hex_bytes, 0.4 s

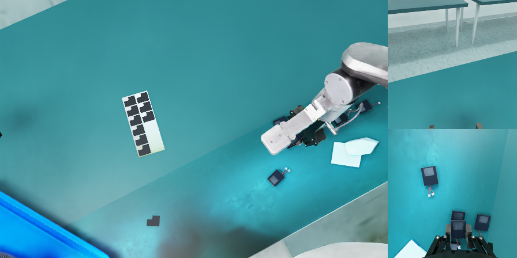R 227 933 254, -17 98 -11, -56 0 83, 23. L -425 820 229, -13 57 81, 98 -2 17, 69. Camera 976, 0 96 28, 100 0 0

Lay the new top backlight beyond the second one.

6479047E67DE7FC8CAD00800800800800800800000
